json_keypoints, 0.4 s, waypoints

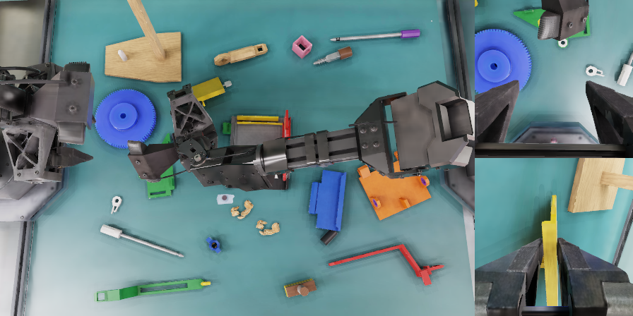R 126 125 33, 73 27 -62, 58 22 78, 10. L 6 240 224, 0 -33 -95, -100 -1 0, 51. Camera -156 -7 792, 22 4 -97, 0 -100 -5
{"right": {"points": [37.7, 92.6, 107.8, 117.2, 121.5, 21.5, 134.4, 128.0, 44.5]}, "left": {"points": [5.8, 279.0, 337.0, -29.4, 239.4, 223.7, 41.3, 240.2, 223.5]}}

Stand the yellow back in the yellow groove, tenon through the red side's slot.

{"right": {"points": [37.1, 91.2, 116.0, 119.4, 121.2, 33.4, 131.1, 125.7, 49.1]}, "left": {"points": [5.8, 279.1, 337.0, -29.0, 239.5, 223.6, 40.9, 240.2, 223.5]}}
